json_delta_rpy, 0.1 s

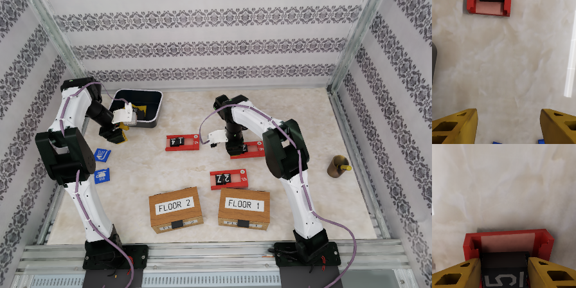R 387 -91 38, 0 -1 -100, 99 11 0, 33. L 400 310 134, 3 -37 -93, -100 -10 1, 46. Camera -167 -41 893, 56 2 -83, -1 -100 -3

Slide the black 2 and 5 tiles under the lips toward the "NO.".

{"right": {"grip": 0.29}}
